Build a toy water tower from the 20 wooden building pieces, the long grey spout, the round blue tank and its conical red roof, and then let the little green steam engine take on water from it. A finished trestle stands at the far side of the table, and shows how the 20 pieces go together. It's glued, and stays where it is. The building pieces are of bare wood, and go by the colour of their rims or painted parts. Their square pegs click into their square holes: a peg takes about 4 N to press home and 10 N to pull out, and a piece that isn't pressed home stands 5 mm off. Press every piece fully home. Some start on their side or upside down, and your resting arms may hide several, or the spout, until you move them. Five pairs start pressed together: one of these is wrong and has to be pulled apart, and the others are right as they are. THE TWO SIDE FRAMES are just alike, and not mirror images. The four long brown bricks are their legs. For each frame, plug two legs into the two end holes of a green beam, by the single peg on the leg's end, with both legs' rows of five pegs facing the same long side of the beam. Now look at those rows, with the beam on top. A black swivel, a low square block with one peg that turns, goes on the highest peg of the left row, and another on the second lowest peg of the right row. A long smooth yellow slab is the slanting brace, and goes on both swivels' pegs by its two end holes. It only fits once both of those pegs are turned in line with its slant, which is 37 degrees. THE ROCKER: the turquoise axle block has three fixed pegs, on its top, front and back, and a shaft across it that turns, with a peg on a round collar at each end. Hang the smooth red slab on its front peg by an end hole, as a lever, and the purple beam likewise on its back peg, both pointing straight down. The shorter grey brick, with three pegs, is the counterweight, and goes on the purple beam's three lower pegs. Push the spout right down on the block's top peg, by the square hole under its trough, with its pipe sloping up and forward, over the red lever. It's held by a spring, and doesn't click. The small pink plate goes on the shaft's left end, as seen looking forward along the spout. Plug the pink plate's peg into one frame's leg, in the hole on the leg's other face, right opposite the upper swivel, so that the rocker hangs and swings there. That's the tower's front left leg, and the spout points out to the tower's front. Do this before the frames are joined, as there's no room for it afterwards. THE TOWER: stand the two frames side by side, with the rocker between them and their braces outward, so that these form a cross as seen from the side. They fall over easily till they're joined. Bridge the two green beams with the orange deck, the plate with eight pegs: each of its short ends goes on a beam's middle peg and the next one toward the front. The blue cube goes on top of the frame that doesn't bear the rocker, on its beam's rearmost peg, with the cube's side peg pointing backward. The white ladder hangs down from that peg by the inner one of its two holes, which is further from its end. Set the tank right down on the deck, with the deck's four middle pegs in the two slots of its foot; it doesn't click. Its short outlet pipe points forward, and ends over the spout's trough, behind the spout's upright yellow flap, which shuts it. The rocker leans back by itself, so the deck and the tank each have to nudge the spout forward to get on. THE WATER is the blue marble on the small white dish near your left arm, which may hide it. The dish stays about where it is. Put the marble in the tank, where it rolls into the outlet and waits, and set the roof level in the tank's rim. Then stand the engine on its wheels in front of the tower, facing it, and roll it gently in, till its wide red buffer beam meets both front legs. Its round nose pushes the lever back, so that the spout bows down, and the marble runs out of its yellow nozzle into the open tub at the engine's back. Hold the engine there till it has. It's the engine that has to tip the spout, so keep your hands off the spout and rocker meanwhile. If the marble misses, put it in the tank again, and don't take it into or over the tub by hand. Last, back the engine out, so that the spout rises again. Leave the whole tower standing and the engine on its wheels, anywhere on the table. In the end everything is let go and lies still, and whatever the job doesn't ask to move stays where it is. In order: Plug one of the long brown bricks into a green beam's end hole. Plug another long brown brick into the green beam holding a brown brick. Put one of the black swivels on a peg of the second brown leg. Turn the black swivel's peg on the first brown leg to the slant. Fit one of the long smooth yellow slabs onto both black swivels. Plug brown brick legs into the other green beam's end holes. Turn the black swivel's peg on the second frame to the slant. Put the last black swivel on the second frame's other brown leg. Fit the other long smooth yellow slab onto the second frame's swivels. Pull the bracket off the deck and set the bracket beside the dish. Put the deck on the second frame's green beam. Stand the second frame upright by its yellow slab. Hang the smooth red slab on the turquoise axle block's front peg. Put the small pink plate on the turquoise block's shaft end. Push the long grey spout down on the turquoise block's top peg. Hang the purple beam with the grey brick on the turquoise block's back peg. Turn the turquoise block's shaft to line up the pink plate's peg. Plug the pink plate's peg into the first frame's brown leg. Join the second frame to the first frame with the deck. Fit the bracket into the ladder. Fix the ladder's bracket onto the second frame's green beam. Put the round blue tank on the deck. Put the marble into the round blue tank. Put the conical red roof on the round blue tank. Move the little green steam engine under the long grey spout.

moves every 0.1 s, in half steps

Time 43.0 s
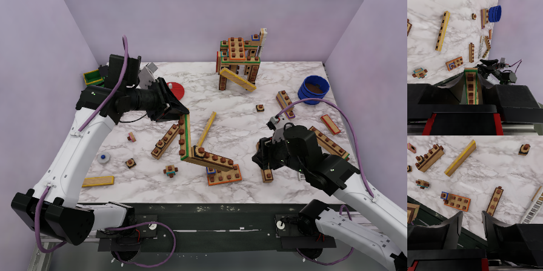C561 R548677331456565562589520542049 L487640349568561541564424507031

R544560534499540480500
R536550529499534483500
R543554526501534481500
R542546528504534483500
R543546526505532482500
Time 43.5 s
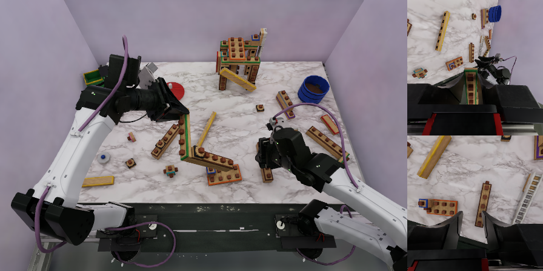C561 R554687335476571566596509525049 L487640349568561541564424507031

R538546525504528483500
R530538527505522489500
R524530525507518493500
R522526522506516494500
R520520520506514494500
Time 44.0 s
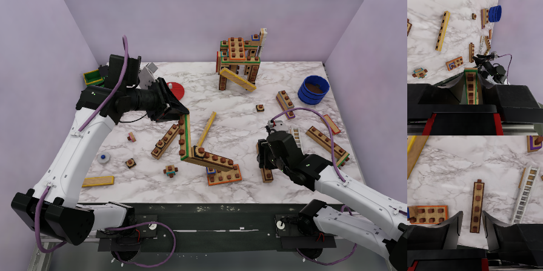C561 R557694337486572567598503518049 L487641349568561541564424507031

R518518519505514496500
R519518518503514495500
R521518516503512495500
R522518514503512495500
R519516511503510495500
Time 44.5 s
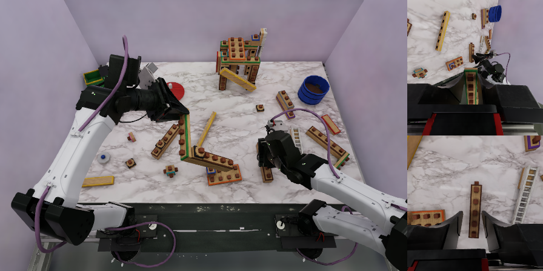C561 R559697340489572569599502514049 L487641349568561541564424507031

R517510507503510495500
R516506506503508495500
R516504506503508495500
R515506503501508496500
R513506502501506496500
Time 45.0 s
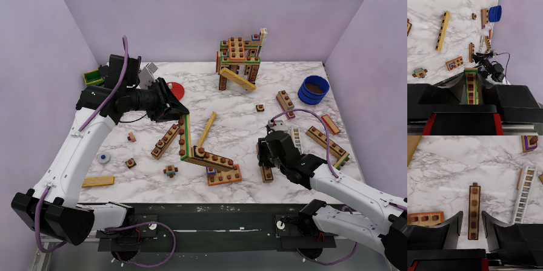C561 R559697341491571570599501512049 L487641349568561541564424507031

R512508501501506496500
R510506499
R507502500
hold
hold
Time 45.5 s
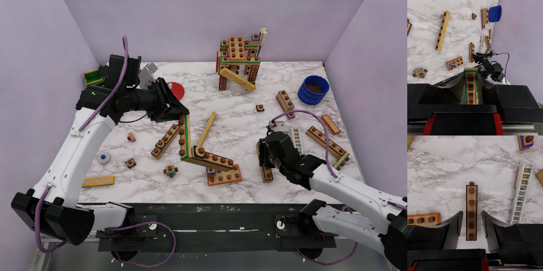C561 R561698340494571570600499510049 L487641349568561541564424507031

hold
hold
R496514509
R493528517499502502500
R493530517
R493530517
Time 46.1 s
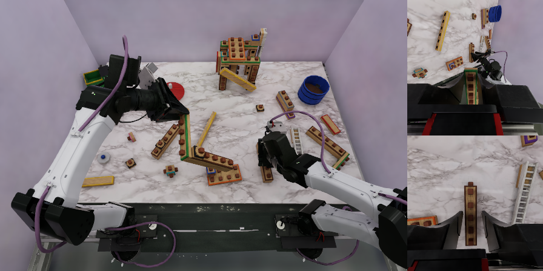C561 R561702342496572569600498508049 L487641349568561541564424507031

R489520519
R488518521504500505500
R490516515
R489514512
R491512513
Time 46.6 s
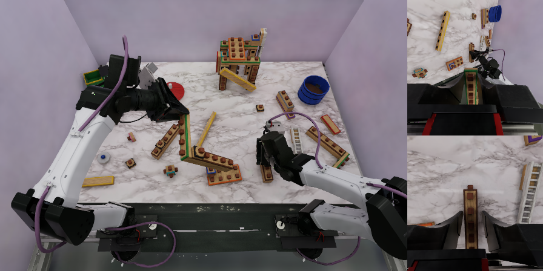C561 R561706345497571570600499506049 L487641349568561541564424507031

R491514513
R492516512
R491516511501494503500
R491510506499494502500
R491506503499492502500
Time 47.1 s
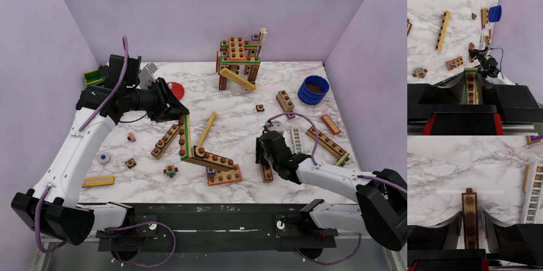C561 R561709347497571570600499505049 L487641349568561541564424507031

R490502501499492502500
R490500501499492502500
R491502499499492502500
R492502497499492502500
R494502498500494500500
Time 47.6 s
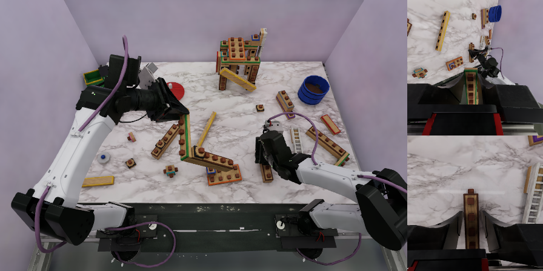C561 R560708347495571570600500506049 L487641349568561541564424507031

R495502497
hold
hold
hold
R501502498498500499460
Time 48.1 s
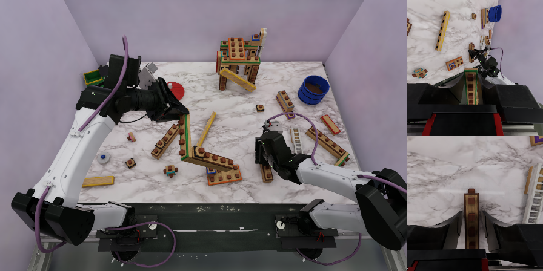C561 R560709347495571570600500507044 L487641349568561541564424507031

R500500500498500499460
R500500500500500500462
R500500500500500500470
R500500500500500500470
R500500500500500500470
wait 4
R497476501 L507500497497510501490
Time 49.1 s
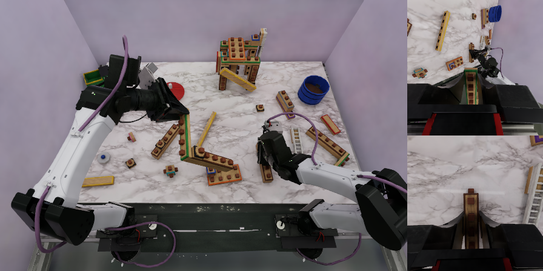C561 R560709347495571570600500507031 L487641349568561541564424507031

R492452502500496500490 L514500493493518503490
R473430501503488507490 L521498490492524502490
R450408503510480514490 L527492489491528499490
R446414505512480515490 L526486486494526498490
R436420498512476518490 L527484482495528497490
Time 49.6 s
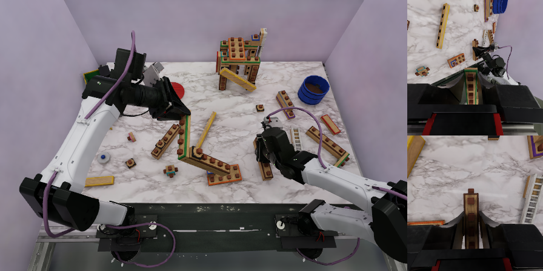C561 R555700346487569571599504515031 L488642349569565531567426505031

R433424496512472518490 L528484480493528496490
R436428496512472518490 L529484478493528496490
R427414495516470523490 L531486475492528494490
R422406494519468525490 L532486473490530493490
R428414496518470524490 L529486474490528493490
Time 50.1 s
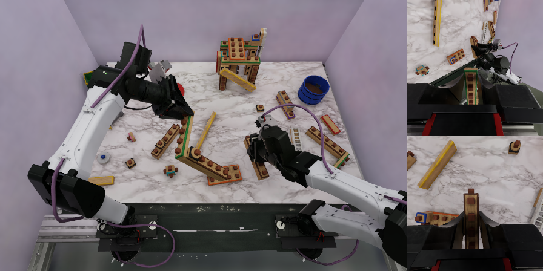C561 R545692344469564571594512531031 L491642348572566521567426500031

R426408492519468525490 L531486475490530493490
R424404488521468526490 L530486472488530492490
R429404491521470526490 L528484473491528492490
R425392486526468529490 L529484471489528491490
R425384486527468532490 L530484469488530489490
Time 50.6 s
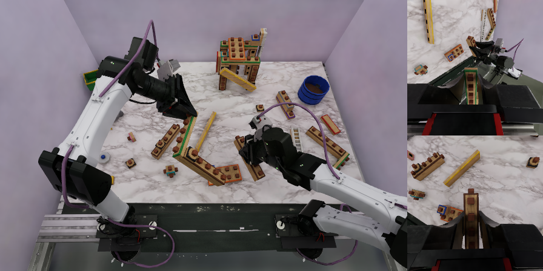C561 R536684340452557567587518547031 L494642347575566509566425494031

R431390485526470529490 L529482471488528489490
R430382482527468532490 L530484469486528488490
R432378476528466533490 L529484467484528487490
R438384478525470531490 L528482468486526488490
R438376471527468532490 L531482468484526487490
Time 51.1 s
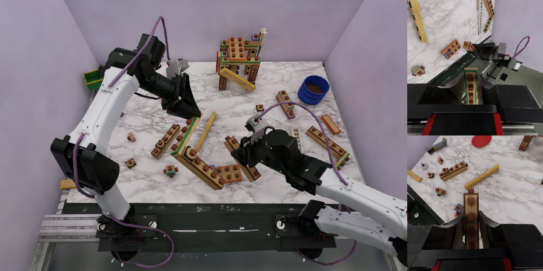C561 R527675334435546561575522563031 L497641347577564498563423490031

R441376470527470532490 L529484467484526487490
R444378468527470532490 L529484467484524487490
R457394478523478527490 L524484468486520488490
R461400486521482526490 L524486468488516489490
R463404490519484525490 L524486468488514489490
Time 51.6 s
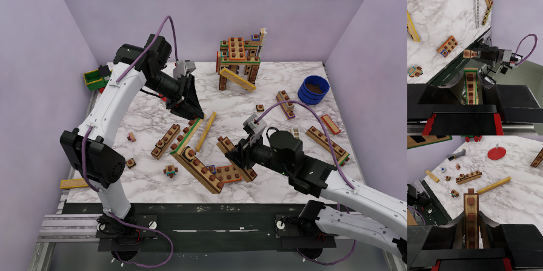C561 R521666330425537554564524573031 L500641345578562489560421487031

R463404490519484525490 L525488469488512489490
R465404491518484524490 L525490469487512491490
R468406493518486524490 L523492472487510491490
R471412493517488521490 L522494474487510491490
R471416493516488520490 L521496476487510491490
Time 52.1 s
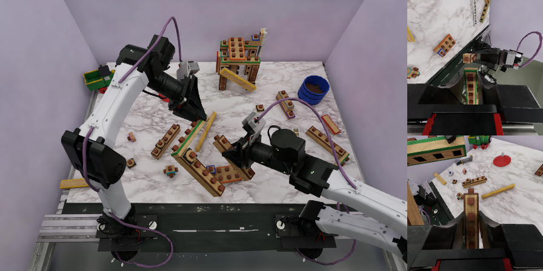C561 R518661328420532551559524577031 L501641343579560486558420485031

R472420491516488520490 L521498476486510493490
R473420494516488520490 L521500476487510494490
R476428496514490519490 L520500477487508494490
R479432496513492516490 L516498479487508494490
R481434497513494516490 L515498481487506494490
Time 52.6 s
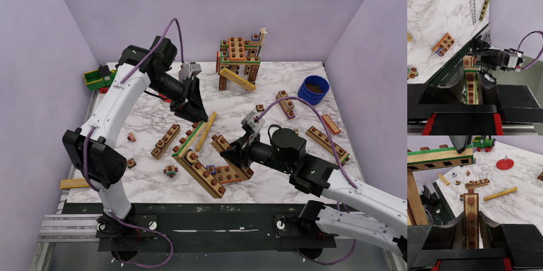C561 R516659328418530549556524579031 L502641342579560485558420485031

R482434498513494516490 L515496481488506492490
R483436501512496515490 L515496481487506494490
R484436502511496517490 L513496484489506495490
R487442501512496515490 L508498488492504497490
R491462499508498510490 L503498492
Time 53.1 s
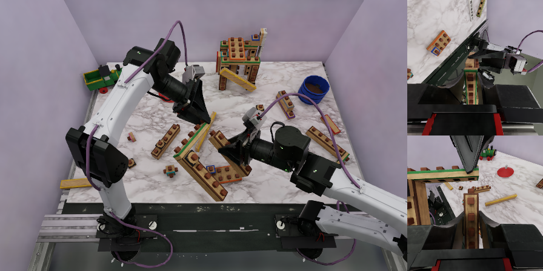C561 R514652328416523549553523581031 L504641341580557480555418487031

R497486498504498505490 L499494494
R499496497 L498494496
L498496496
L498496499
L500496500
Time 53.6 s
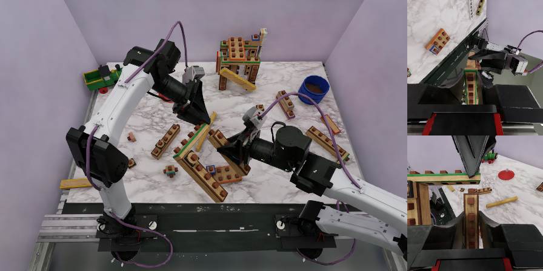C561 R513651328415521548552523582031 L504641340580557479555418488031

L499496502
L499496502
R502504501 L500496500
R502504501
R502504501
R502504501
R502506501
R502504501
R500504500
R501504498
R501504498
R500504500
L501498496500502500490
R500502500 L501500488
